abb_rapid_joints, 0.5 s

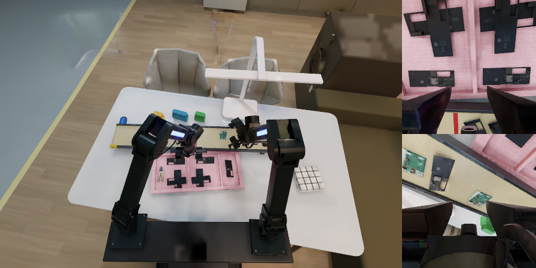R joints 5 117 59 1 -6 -26, 437 -189 136, 47 17 -87, -51 86 -10, 46. L joints -32 133 76 -27 -3 -31, 351 58 78, 8 -1 -100, -3 100 -1, 51. Camera -151 -13 1073, 55 2 -84, 4 -100 0
T_ROB_R: MoveAbsJ [5.0,117.3,59.0,0.6,-6.1,-25.8], vmax, fine, tool0;
T_ROB_R: g_MoveTo 46.1;
T_ROB_L: MoveAbsJ [-32.0,133.1,76.1,-27.5,-2.7,-31.5], vmax, fine, tool0;
T_ROB_L: g_MoveTo 51.2;

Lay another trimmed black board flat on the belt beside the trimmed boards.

T_ROB_R: MoveAbsJ [-1.0,117.6,54.7,16.0,-5.2,-8.0], vmax, fine, tool0;
T_ROB_L: MoveAbsJ [-42.2,134.9,76.5,-30.3,-0.9,-44.7], vmax, fine, tool0;
T_ROB_L: g_MoveTo 51.9;
